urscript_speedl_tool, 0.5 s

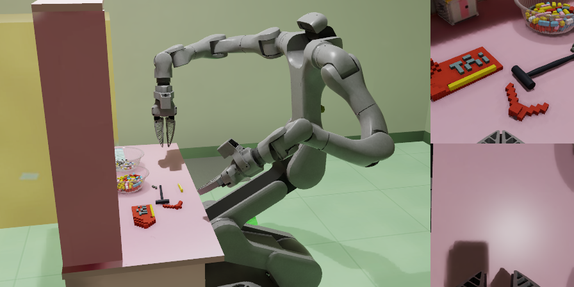R -205 704 1927, 1 97 -22, -98 -3 -19, 19. L -45 718 1508, -73 62 28, 36 0 93, 0. Base. Camera 812, 0 34 94, 100 0 0

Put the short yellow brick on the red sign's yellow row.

speedl(in_tool([0.000, 0.000, 0.000, 0.00, 0.00, 0.00]), a=5) # right
rq_move(212) # right
speedl(in_tool([0.000, 0.000, 0.000, 0.00, 0.00, 0.00]), a=5) # left
rq_move(255) # left
set_base([0.048, 0.016, -0.003])
